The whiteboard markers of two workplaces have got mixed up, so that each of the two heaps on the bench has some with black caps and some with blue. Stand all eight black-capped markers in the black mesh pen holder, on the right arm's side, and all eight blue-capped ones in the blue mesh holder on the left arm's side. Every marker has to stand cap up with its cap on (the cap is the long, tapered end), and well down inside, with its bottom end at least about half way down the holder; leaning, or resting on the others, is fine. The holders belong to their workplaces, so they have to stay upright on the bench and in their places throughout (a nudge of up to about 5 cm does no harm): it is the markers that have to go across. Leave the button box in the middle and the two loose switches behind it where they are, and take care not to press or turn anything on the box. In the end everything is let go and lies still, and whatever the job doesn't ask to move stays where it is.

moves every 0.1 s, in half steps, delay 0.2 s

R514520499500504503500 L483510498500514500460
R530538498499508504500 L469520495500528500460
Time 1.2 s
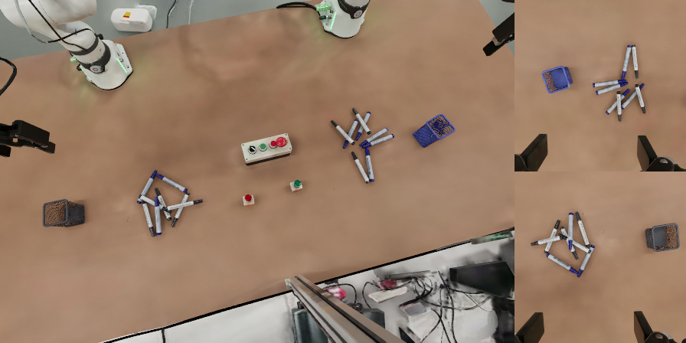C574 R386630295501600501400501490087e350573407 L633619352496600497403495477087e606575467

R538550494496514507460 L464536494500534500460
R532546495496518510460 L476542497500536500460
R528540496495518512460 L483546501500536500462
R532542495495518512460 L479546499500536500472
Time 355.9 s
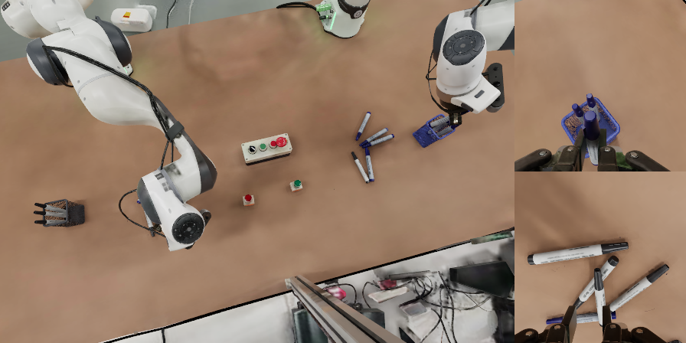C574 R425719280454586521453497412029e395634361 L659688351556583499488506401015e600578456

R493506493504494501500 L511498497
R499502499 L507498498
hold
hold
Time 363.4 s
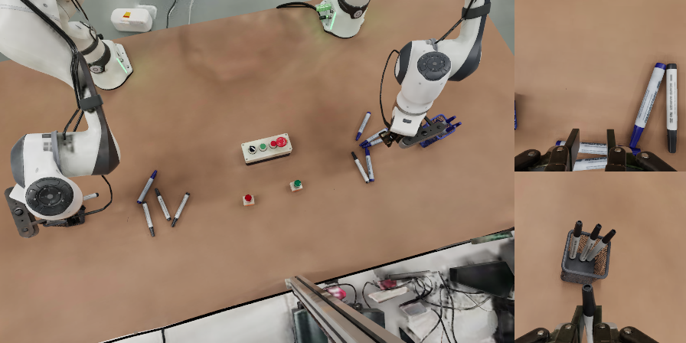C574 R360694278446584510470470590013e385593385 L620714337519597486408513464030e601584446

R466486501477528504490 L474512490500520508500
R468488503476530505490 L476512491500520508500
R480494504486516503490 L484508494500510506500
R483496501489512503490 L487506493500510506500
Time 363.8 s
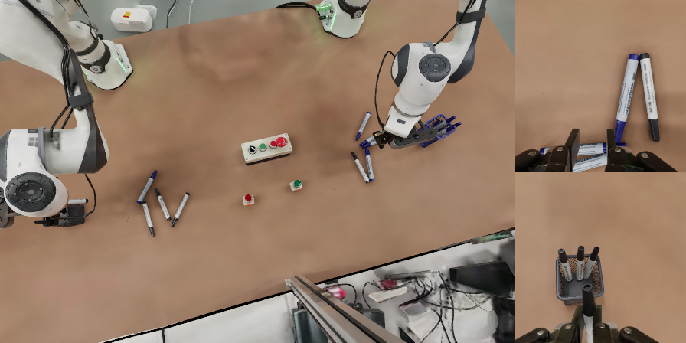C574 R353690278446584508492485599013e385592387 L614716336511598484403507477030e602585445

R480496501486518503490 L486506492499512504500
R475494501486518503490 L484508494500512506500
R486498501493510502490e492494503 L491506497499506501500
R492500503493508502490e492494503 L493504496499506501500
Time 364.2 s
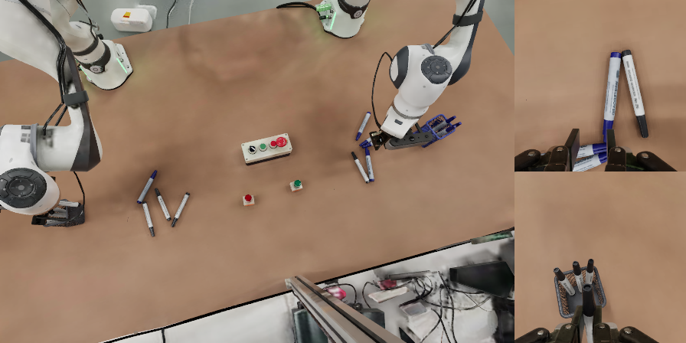C574 R348688278445583507506495600013e385591388 L611717335506598484401504485030e603586444

R490498502492510500490 L493504496499506501500
R485498502492510500490 L491508497500508503500
R485500502490510502490 L493508496499508504500
R487500502492510503490 L491508495499508504500
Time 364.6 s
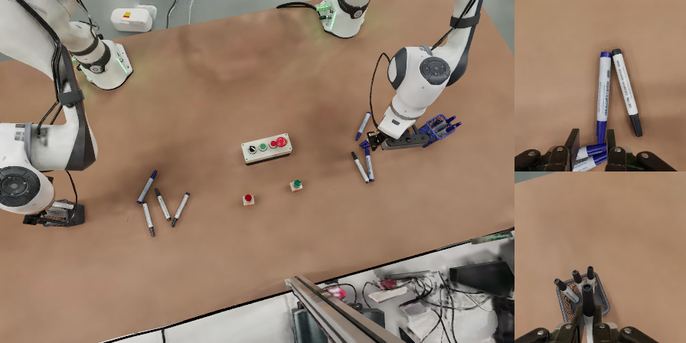C574 R346687278445583507513501599013e384590389 L609718334504599483401502490030e603586443

R492500503494506503490 L496504496
R493502502 L497502497
R499504501
R500504500
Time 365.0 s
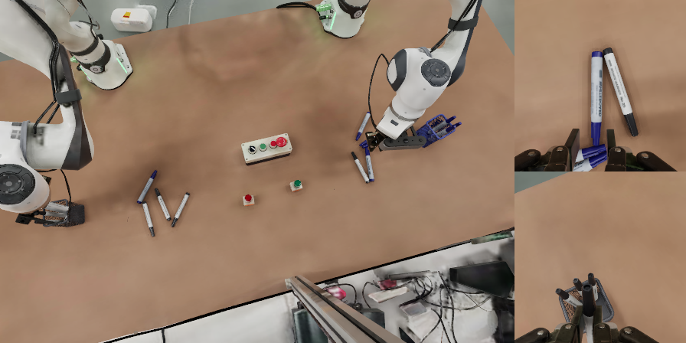C574 R344687278445583506519506598013e384590389 L607719334501599483400500494030e604587442

hold
hold
hold
hold
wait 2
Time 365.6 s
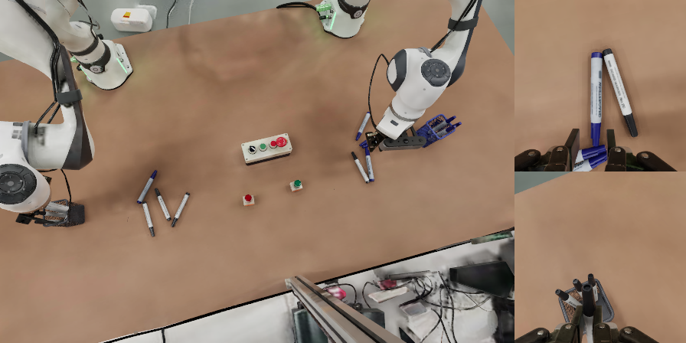C574 R344687278444583506519506598013e385591389 L607719333501599483400500494030e604587442

hold
R486502503503500514490 L501516499
R473504505504500528490 L501530496
R470506505506500538490 L500532494
R476504505506500535490 L500520494
R473498505507502534490 L501512496
R469498504505502532490 L501514496
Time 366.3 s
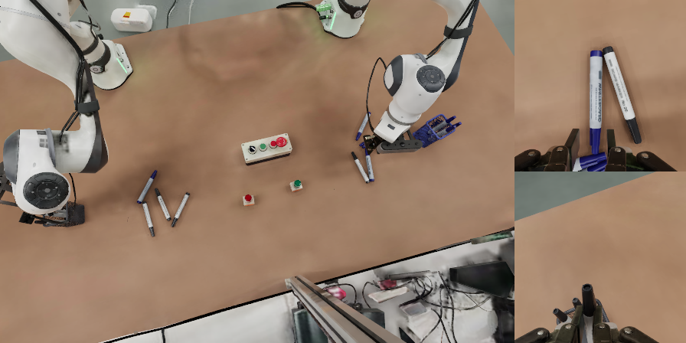C574 R338689279429570508517507598013e392597387 L607725333501599483400500494030e604589439

R485526502504500520490 L500526494
R499554501 L498530493
R501560499 L501528493
R496552499 L503520494
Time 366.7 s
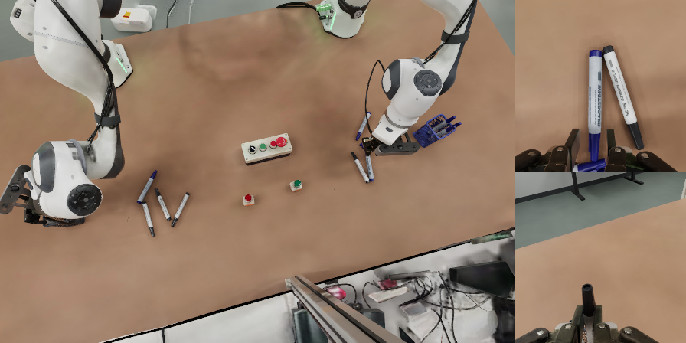C574 R334692280417555510516506598013e399606385 L607729332501599483400500494030e604591437

R501544499 L501512496
R503536500 L500510497
R503518500 L500506497
R501514499 L500508497
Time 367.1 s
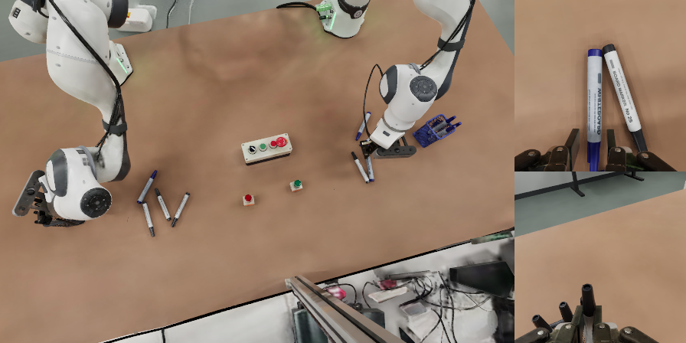C574 R334703280417555510516506598013e401610382 L608733331501599483400500494030e604594434

R501516499 L500510497
R501520499 L500512497
R499516499 L500510497
R501512499 L501506499
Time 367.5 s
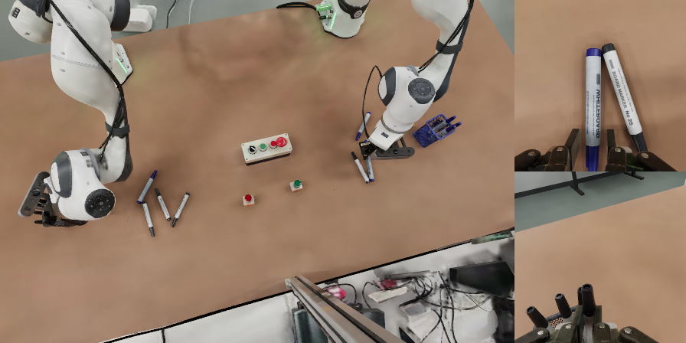C574 R334706280417556510516506598013e401611381 L607735331501599483400500494030e604595433

R501514499 L501508499
R501514499500502500514 L501508499500500500469
R501510499500502500511 L500506497500500500469
R501504499500500500511 L500500497500500500472
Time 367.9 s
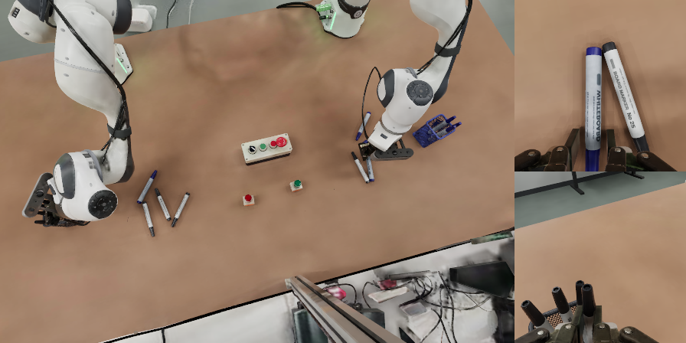C574 R334709280417556510516506598013e402613380 L608737331501599483400500494029e604596432

L499500499500500500482
L500500500501500499485
L500500500501500499485
L500500500500500500485
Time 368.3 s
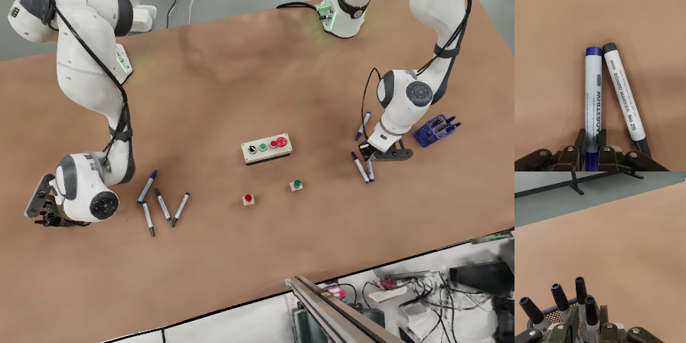C574 R334710280417556510516507598024e402614379 L608737330501599483400500494015e604596431

hold
hold
hold
hold
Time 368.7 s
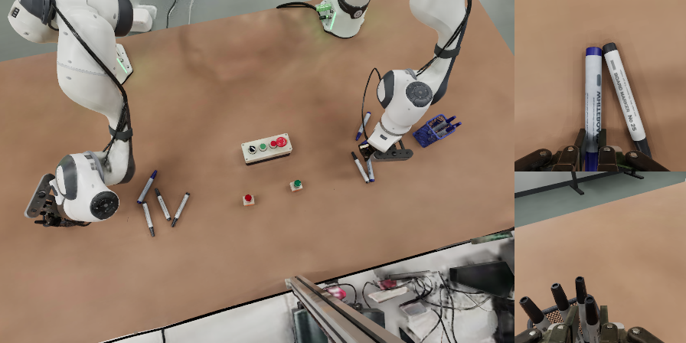C574 R334710280417555510516507598024e402614380 L608737330501599483400500494015e604596432

R528476499503498497500 L503460503500504497490
R555452497505498494500 L507420504501508493490
R565460503514494485500 L520416516502518483490
R548486507522490479500 L532446524503526476490
R530512506522486477505 L538480527503528476490
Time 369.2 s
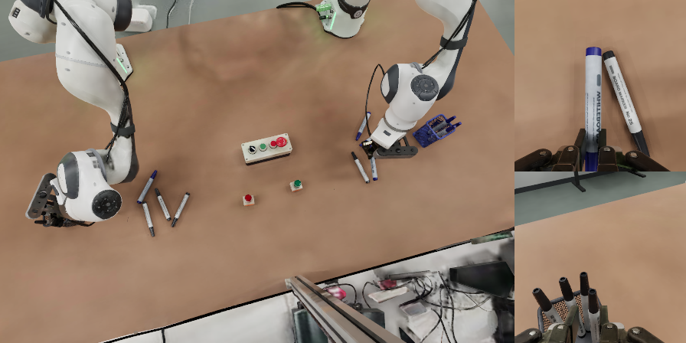C574 R341705279419558510514503599024e401611381 L609727330504598483400504500015e604592435

R533510506520486478505 L539474523502528477490
R541506508519484477500 L542460523503528476490
R539506508519486477500 L539464528506526476490
R534510507519484477500 L539470525509526476490
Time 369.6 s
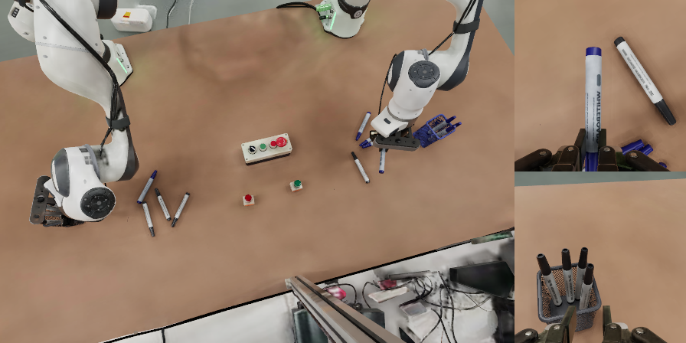C574 R350705281428568512502486599030e396605382 L616720335517597483404520521015e602587442

R534508504519484477500 L539470523509526476490
R540510507516482477500 L541468524509526476490
R540508507516482477500 L539468525509526476490
R536508509515482475500 L542470525512526476490
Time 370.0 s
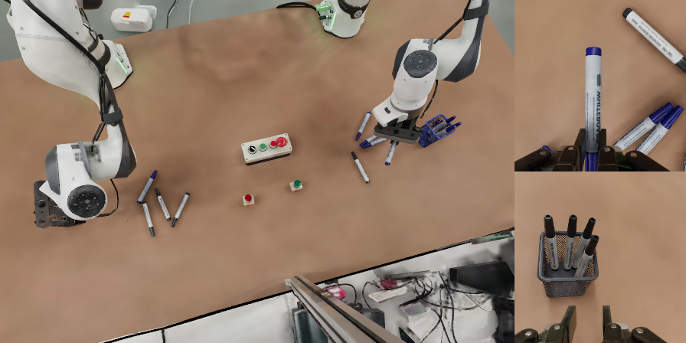C574 R358707282439578514487473595030e391600382 L624714340530594484416534542015e601583447

R534510507515480475500 L542468525512526476490
R536510506512480476500 L541468524513524477490
R537510507513480477500 L539468525513524477490
R539510508512480476500 L542470525515524475490
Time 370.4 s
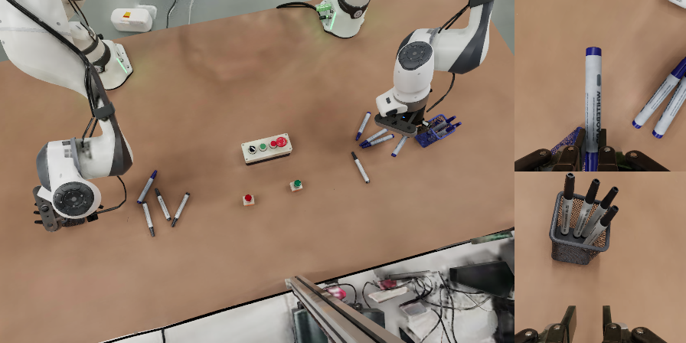C574 R365710284451586515468466588030e386596382 L633708345543589484433543561015e601580452

R536510506510480477500 L541470524516524477490
R537510507509478476500 L542470525518522478490
R539510508509478476500 L541468524516522477490
R537510507508478474500 L539470525517522475490
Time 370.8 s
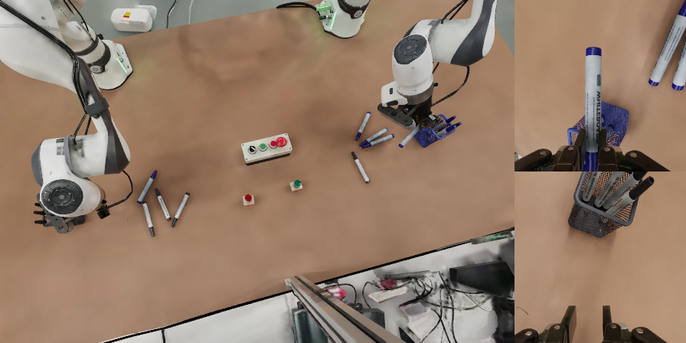C574 R373712286463592516449466579030e382593382 L641703350555583485453544577015e602578457

R534510507506478476500 L539472525519522477490
R537510507506476476500 L543470524522520477490
R539510508506476476500 L543468524522520477490
R537510507505478474500 L539470525522518477490
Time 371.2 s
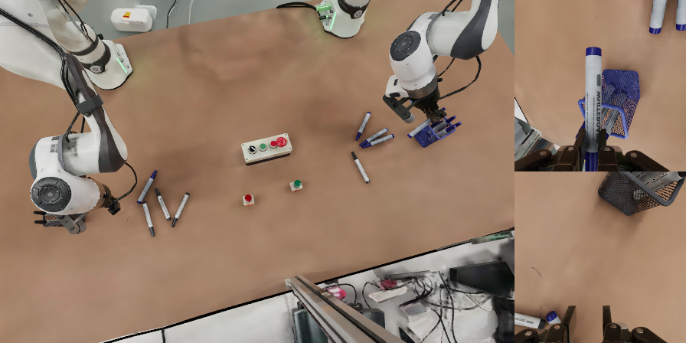C574 R381715288477596517430472566030e378591381 L649697354566574487475538589015e602577460

R536510506502478474500 L539470525522518479490
R533510506502478477500 L539474523521516481490
R530506506501482482500 L533478517518514484490
R524506503501486484500 L526482516514510485490
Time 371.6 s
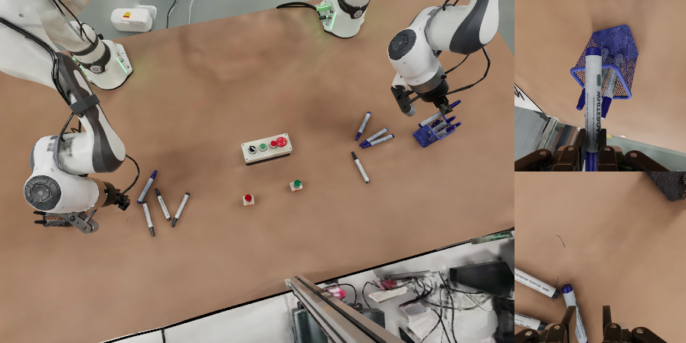C574 R389718289491598517416484552030e375590381 L658692359575565488493525597015e602576463

R513502501498492490500 L516488509507504493490
R510500501498494493500 L514490508507504493490
R511500502500492492500 L516490506510506493490
R513502504500492492500 L516490506507504493490
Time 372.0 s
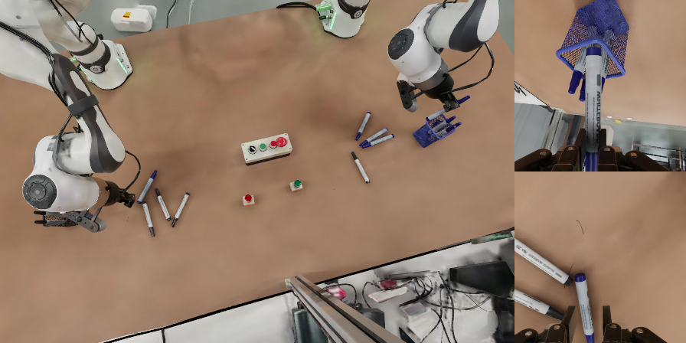C574 R393719290499599517411491544030e374590380 L662689362579560489501517599015e603575465

R508502500500494492500 L513492507505504494490
R511502500498494493500 L514490508507504493490
R513502501500494492500 L514490508507504493490
R510502501500494494500 L513490507505504494490
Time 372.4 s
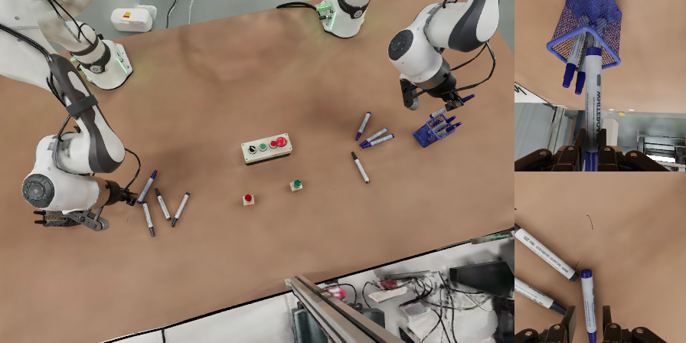C574 R395720291503599517408496539030e373590380 L665688363582556489506511599015e603575465

R504498501 L507494504
R503496497 L504496504
R501496499 L501496501
R501496499 L501496501
